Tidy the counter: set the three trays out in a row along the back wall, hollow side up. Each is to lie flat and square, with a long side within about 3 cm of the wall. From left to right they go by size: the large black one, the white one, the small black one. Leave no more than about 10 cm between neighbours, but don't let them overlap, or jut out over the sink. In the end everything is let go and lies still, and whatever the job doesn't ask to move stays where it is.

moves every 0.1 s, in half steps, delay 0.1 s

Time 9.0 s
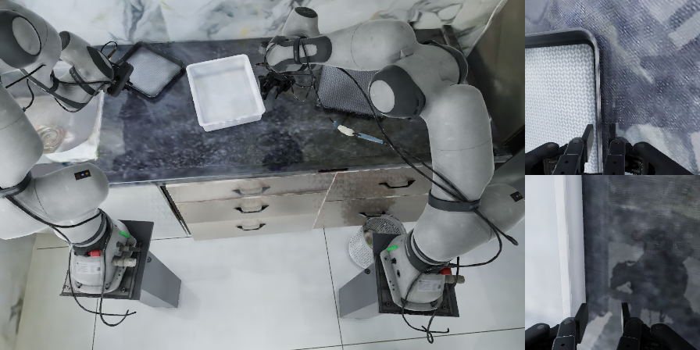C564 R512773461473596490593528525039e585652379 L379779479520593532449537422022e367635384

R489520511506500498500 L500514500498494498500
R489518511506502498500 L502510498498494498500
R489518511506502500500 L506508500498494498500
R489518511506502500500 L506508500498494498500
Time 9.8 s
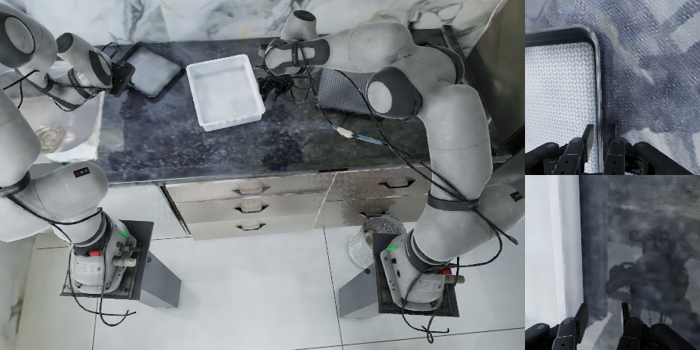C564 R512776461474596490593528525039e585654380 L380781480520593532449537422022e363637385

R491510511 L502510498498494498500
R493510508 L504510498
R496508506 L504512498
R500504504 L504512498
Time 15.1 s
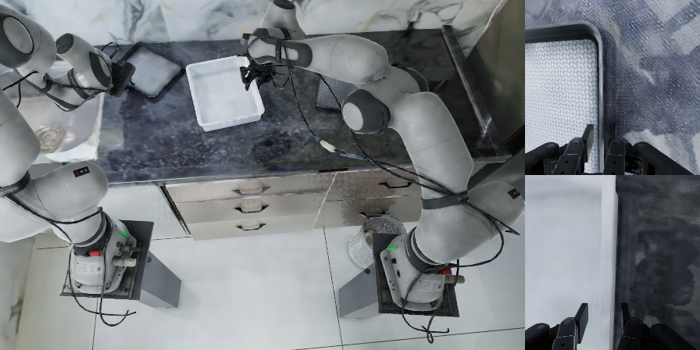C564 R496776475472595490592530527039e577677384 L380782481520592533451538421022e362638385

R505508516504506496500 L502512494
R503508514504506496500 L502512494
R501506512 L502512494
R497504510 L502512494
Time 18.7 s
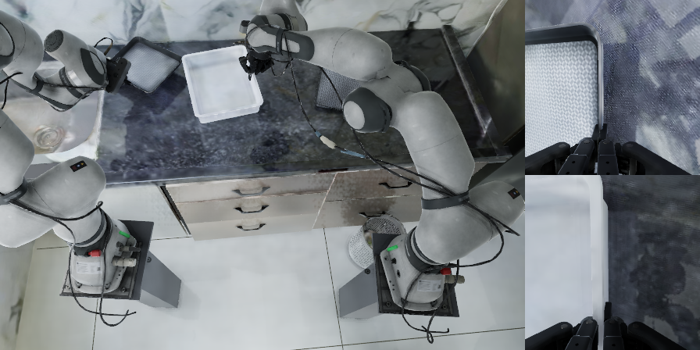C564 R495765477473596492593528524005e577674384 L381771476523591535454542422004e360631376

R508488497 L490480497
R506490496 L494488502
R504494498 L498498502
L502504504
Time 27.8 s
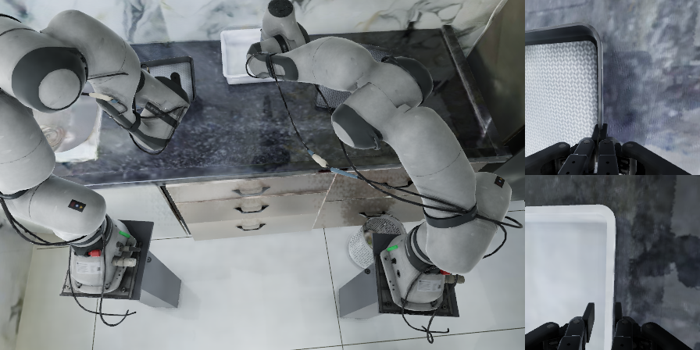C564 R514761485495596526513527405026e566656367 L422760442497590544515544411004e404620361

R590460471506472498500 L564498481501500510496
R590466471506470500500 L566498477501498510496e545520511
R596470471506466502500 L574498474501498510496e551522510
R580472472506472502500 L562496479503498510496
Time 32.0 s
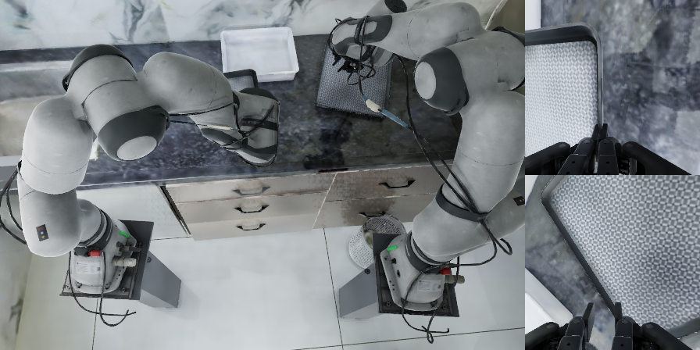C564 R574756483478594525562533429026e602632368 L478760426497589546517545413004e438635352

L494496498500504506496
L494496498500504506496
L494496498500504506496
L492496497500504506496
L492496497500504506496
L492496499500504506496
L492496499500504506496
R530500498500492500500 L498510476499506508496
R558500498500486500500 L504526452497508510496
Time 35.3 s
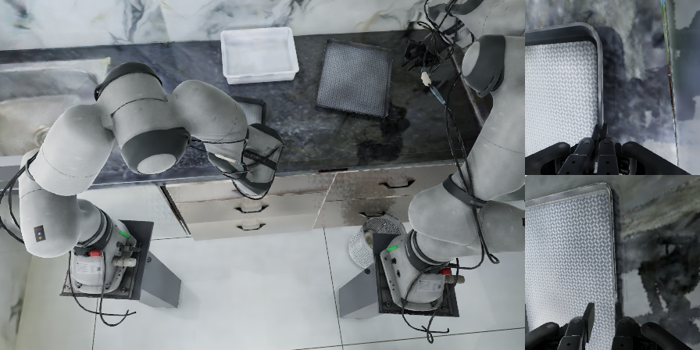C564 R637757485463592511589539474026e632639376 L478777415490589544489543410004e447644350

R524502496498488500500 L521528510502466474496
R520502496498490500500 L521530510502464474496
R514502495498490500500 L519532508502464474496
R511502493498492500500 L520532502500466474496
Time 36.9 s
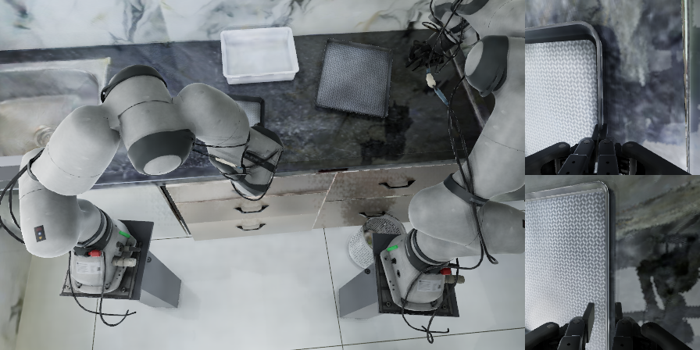C564 R640757484462592508590539480026e634641377 L477780418489588546494546411004e449647351

L525518492498478478496
L525516494498482480496
L524512496497486482496
L520508498497490486496
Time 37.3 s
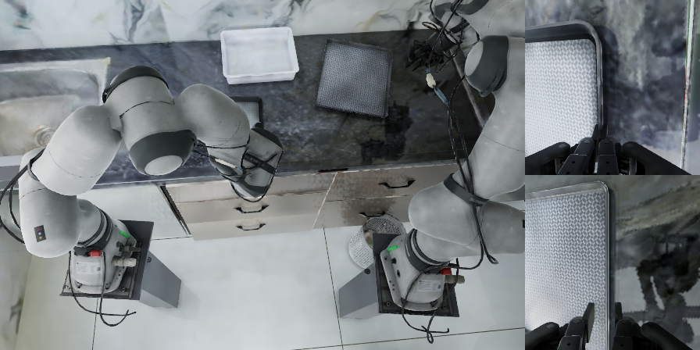C564 R640757484462592508590539480026e634641377 L478782417490589545502546411004e450647351

L514504499499494490496
L508502499498496494496
L506502498
L506502496
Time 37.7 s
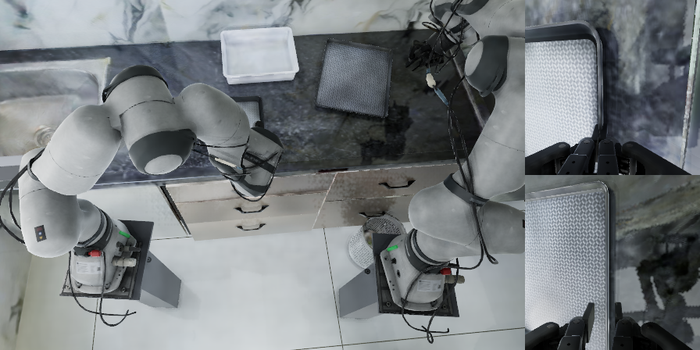C564 R640757484462592508590539480026e634641377 L479783417492589545507545411004e449648352

L506502496
L504502496
L502502496
L500502496
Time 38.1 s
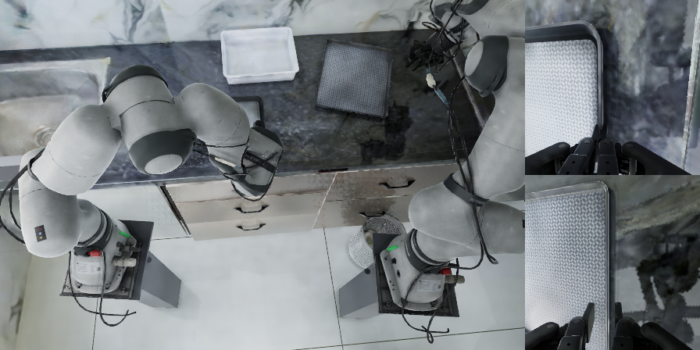C564 R640757484462592508590539480026e634641377 L480783417493589545508545411004e449647352

L500502496
R490524503 L500494494498500498522
R479550506 L500488494498500498522
R469576510 L501466488498500498521
R461596515 L498448480498500498511
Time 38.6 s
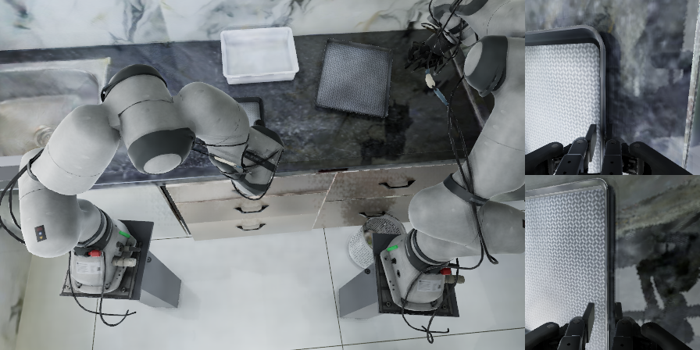C564 R639759484462592507590539480026e634642377 L481782417494589545508545411020e449647352

R467580518 L492448479
R473566518 L486426475501500492500
R478548520506502500500 L480408470501500486500
R482538523506502502500 L479396464500500480500
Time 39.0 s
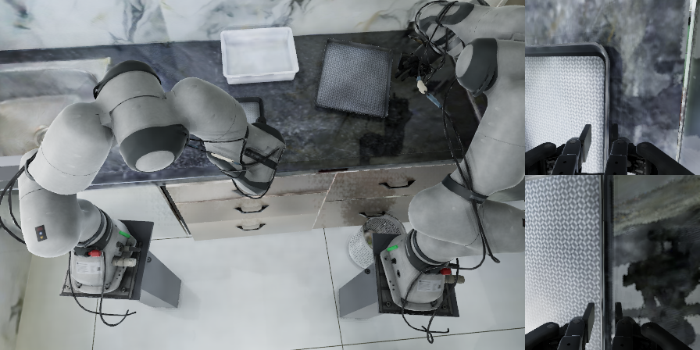C564 R635771483463593505591537480026e633647381 L484776416498590544510544411026e446642350

R482532523506502502500 L481388460502500476500
R484528523506502502500 L481390462502500476500
R486526523508502503500 L479404464504502480500
R486522521508502503500 L478420468503502484500
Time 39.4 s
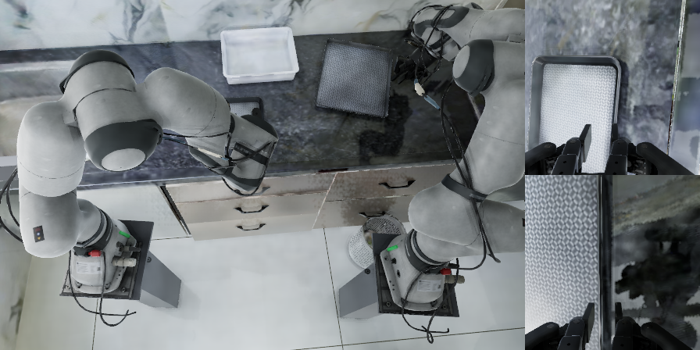C564 R633775484463593505590538480026e633649383 L485763413509589545516543411026e437631345

R488518521508502501500 L476442474503502488500
R489518519506502500500 L475464482502500494500
R487522519506502502500 L475480488
R487522519506502502500 L474488494
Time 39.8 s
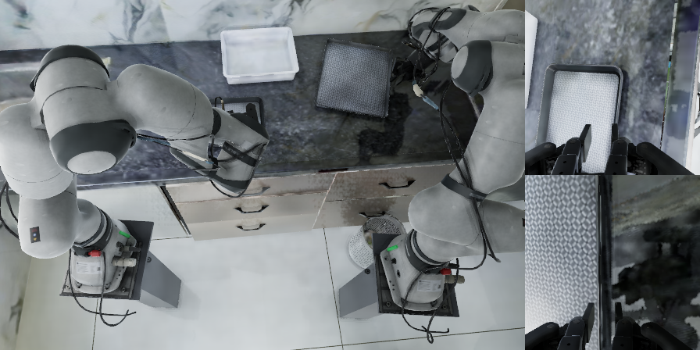C564 R632777484463593505590537480026e633650383 L485755410515588545519542411026e429625341

R489524519506502502500 L478492496
R491520519506502500500 L480492498
R491518519508502501500 L482490499
R491514519508502501500 L484490497
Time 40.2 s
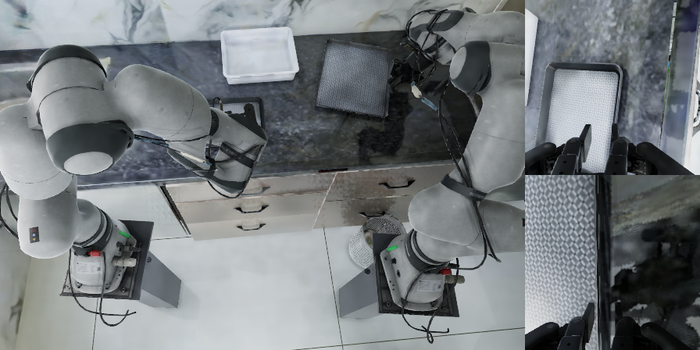C564 R632780484463593505590537480026e633651384 L484755410515588545519542411026e429624340

R489514517506502502500 L488490497
R489512517506500502500 L492492499
R491512517506500502500 L496496500
R491512517506500502500 L498498502
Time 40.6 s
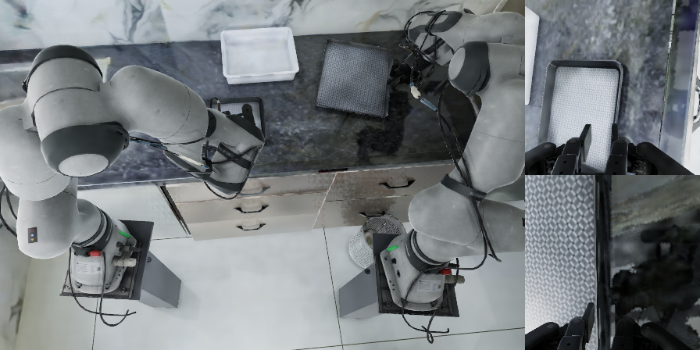C564 R631781485463593506591537480026e633652385 L483754409515588546519543412026e428623339

R491514515506502502500
R491516515506502502500
R489518515506502502500
R489520515506500502500
R489522515506500502500
R489522515506500502500
R489522513506500502500
R489522513
R491522513
R491522513
R491522511
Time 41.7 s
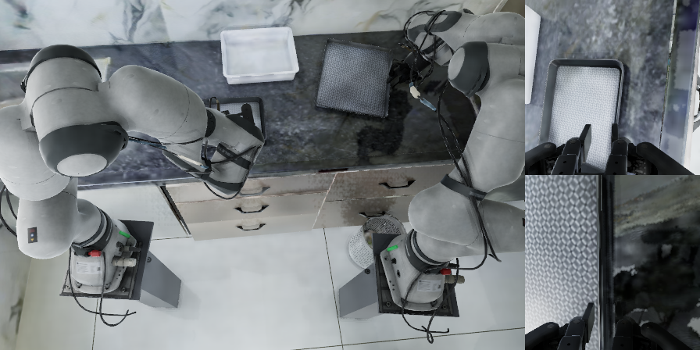C564 R630781486462592507590538480026e633653385 L482754409515588546519543412026e427623339

R493522508
R496522504
R500500500 L500500500
R500500500500500500500
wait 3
R500502500
R500504500
R500506500
R500508500
R500510500
R500512500
R500514500
R500516500
R500518500
R500520500
R500520500
R500520500
R500520500
R500520500
R500520500
R500520500
R500520500
R500520500
R500520500500500500474
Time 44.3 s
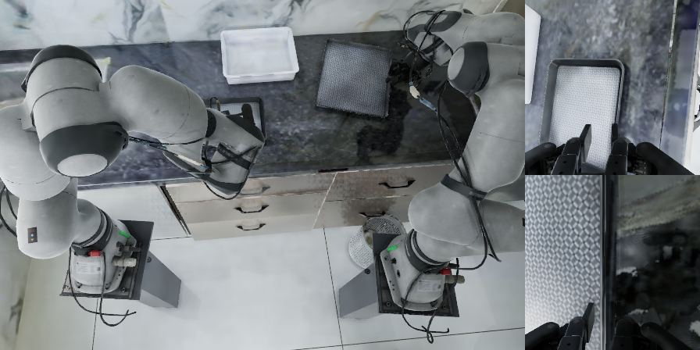C564 R630781486462592507590539480026e633653385 L482754409514588546519543412026e427623339

R500520500500500500474
R500520500500500500476
R500516500500500500487
R502506500
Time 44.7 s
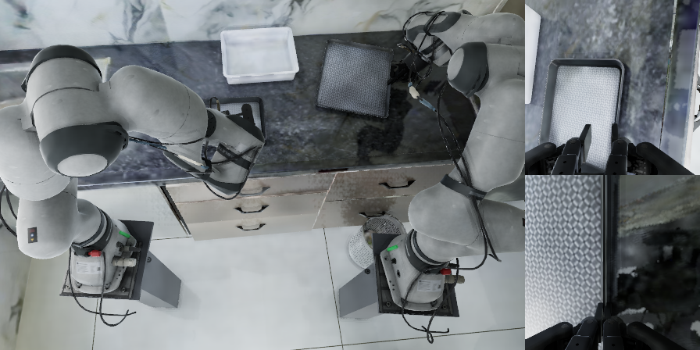C564 R630782486462592507590539480004e633653385 L482754409514588546519543412026e427623339

R502506500
R502506500
R502506500
R502506500
R502506500
R502506500
R502474500
R502442500502500502496
R502410500502500504496
R502378500504500506496
R502382496502500506496
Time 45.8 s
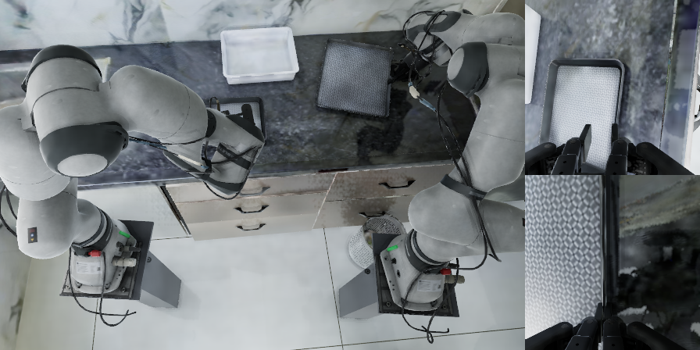C564 R630780487462592508590539481004e633653385 L482754409514588546519543412026e427623339

R499396488500500506496
R497422482498502506496
R496442478496502506496
R496452476496502506496
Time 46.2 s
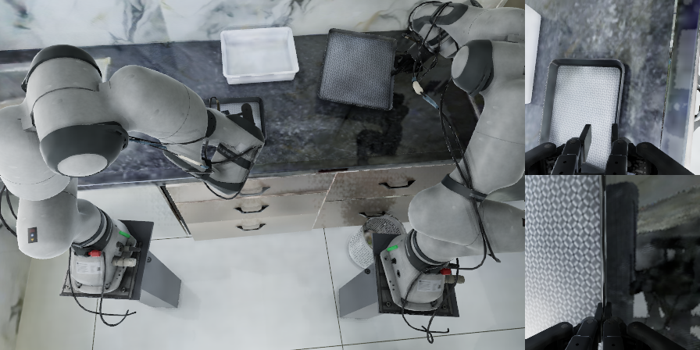C564 R631772489461592510590540482004e633649383 L482754409514588546519543412026e427623339

R496454476496502506496
R498454480
R497458488
R496466494
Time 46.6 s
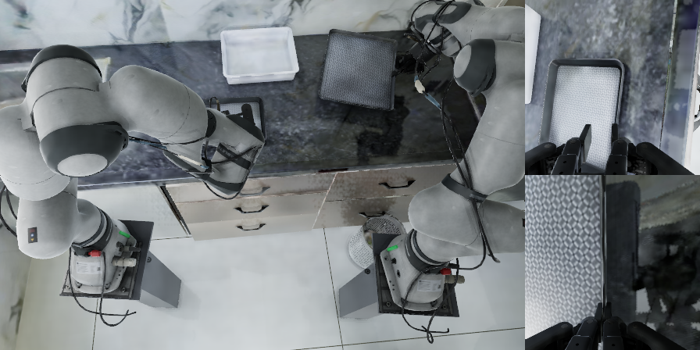C564 R631770487460591508589541481004e633648382 L482754409514588546519543412026e427623339

R494480500
R496494502
R496506504
R500510506
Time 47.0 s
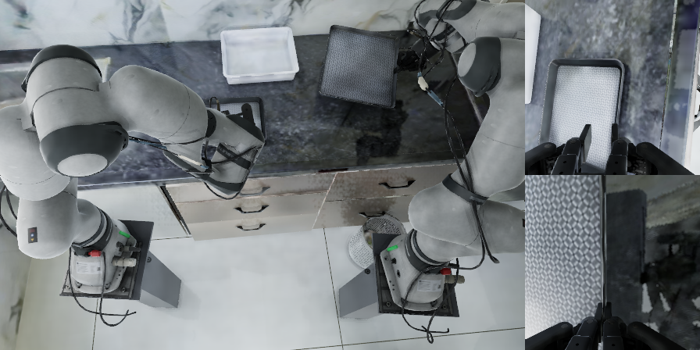C564 R630765486459591508589541480004e633644380 L482754409514588546519543412026e427623339

R501510508
R503508510
R503506510
R503506510
R503506510
R503506512
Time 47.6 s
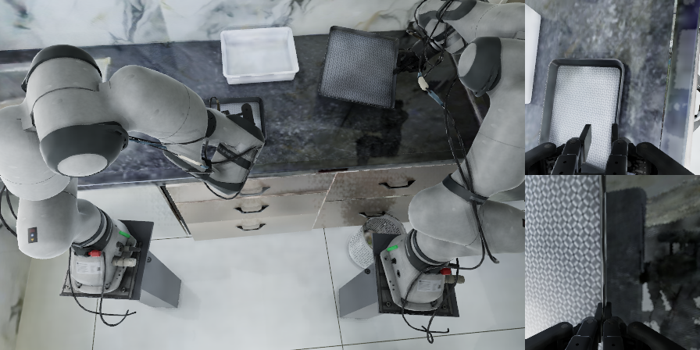C564 R630766485459591508589542480004e633644380 L482754409514588546519543412026e427623339

R503504512
R503502512
R501500510
R502500506
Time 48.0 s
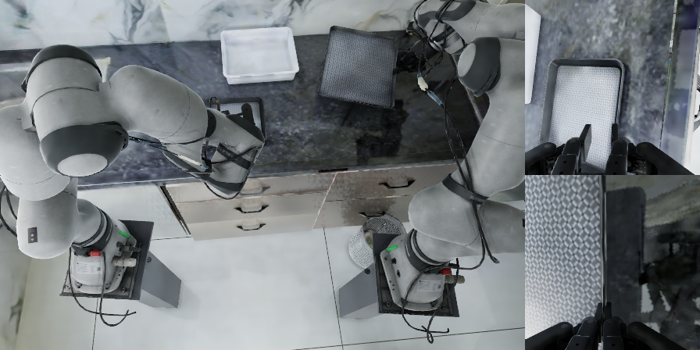C564 R630766486459591508589542480004e633645380 L482754409514588546519543412026e427623339

hold
hold
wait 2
R496502474500490498495
R494504449500480498495
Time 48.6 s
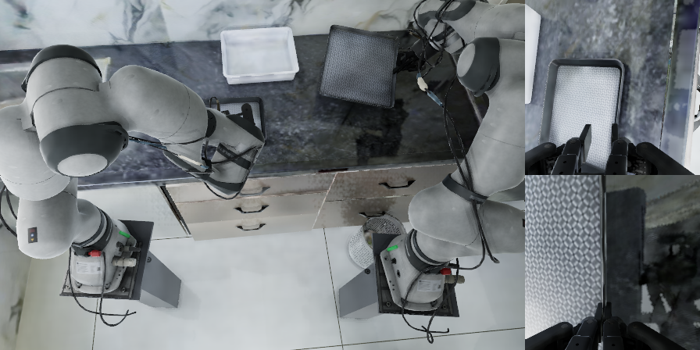C564 R630766487459591509589542481004e633645380 L482754409514588546519543412026e427623339

R488510419498470496496
R486512393496464496496
R485508385496464494496
R483506378496462494495
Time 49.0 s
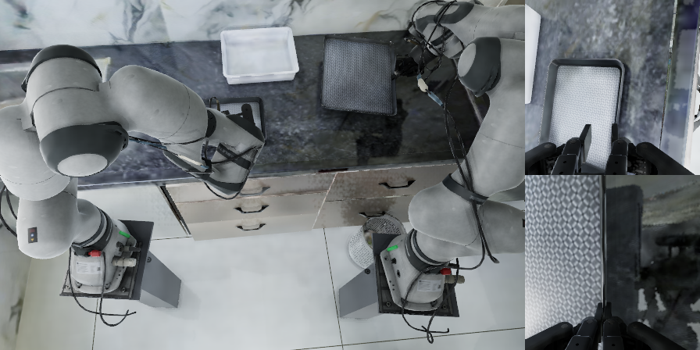C564 R628770481459591504591542492004e633644380 L482754409514588546519543412026e427623339

R483506378499464492496
R488502397499470492495
R487510407500480494496
R488512419500488494495
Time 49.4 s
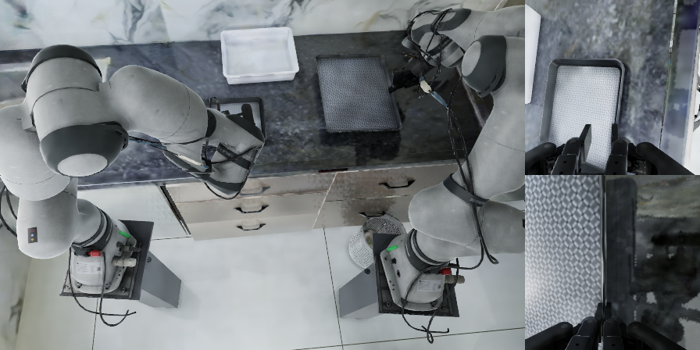C564 R625773469460592498591540506004e632641377 L482754409514588546519543412026e427623339

R493510433500494496496
R492512443
R494510453
R495504462
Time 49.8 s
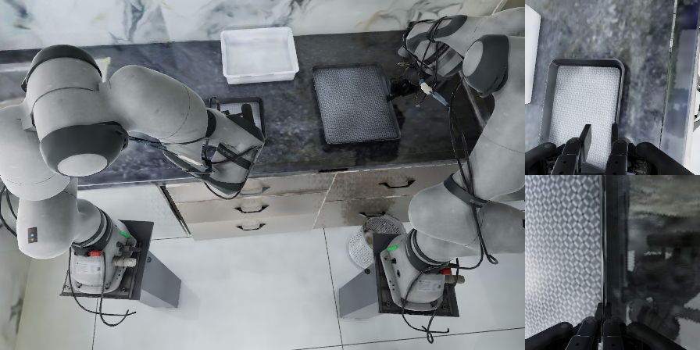C564 R624777463461592497592539508004e632639376 L482754409514588546519543412026e427623339

R492502467
R494502471
R494500475
R496502476
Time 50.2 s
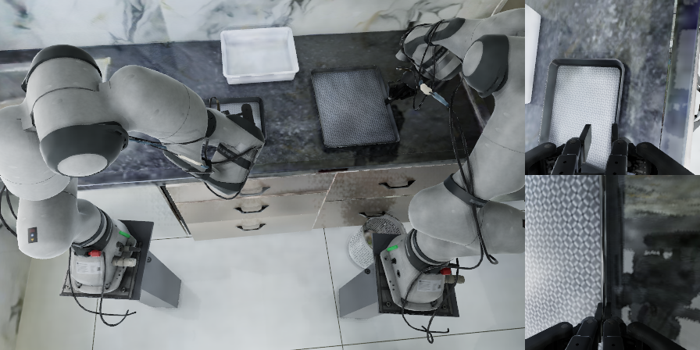C564 R623779461462592497592539509004e631639376 L482754409514588546519543412026e427623339

R496504478
R496506478
R496506480
R495506482
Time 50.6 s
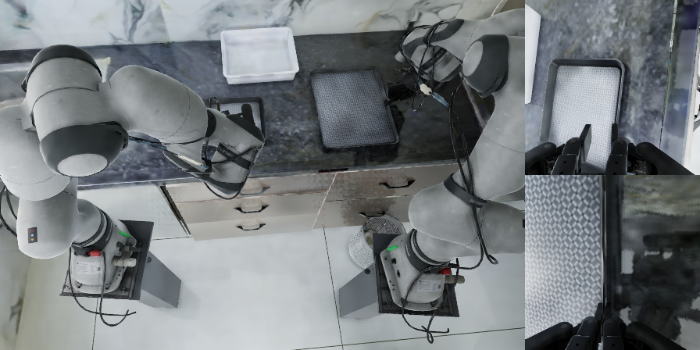C564 R622780461462592497592539509004e631639376 L482754409514588546519543412026e427623339

R497506482
R497508482
R497508482
R497506482
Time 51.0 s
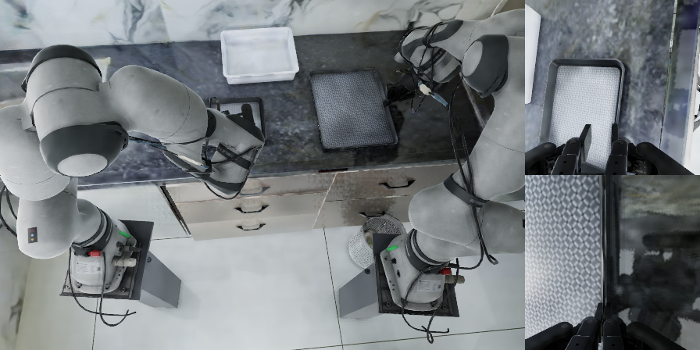C564 R622781460461592497592539509004e631640376 L482754409514588546519543412026e427623339

R499504484
R499504484
R499504484
R499504484
R499504484
R499502486
R501500488
